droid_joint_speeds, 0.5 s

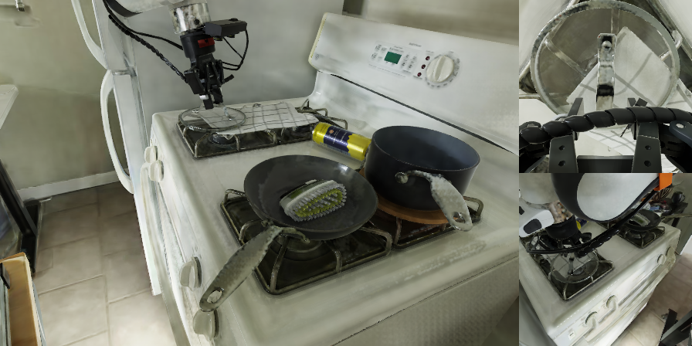R joints 18 25 18 -93 -26 114 -77, 590 314 89, 13 -23 -96, 84 54 -1, 47. Camera 234 -362 354, 51 68 -53, 81 -58 4

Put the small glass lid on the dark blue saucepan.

[0.00, 0.00, 0.00, -0.01, 0.00, 0.01, 0.00, 0.97]
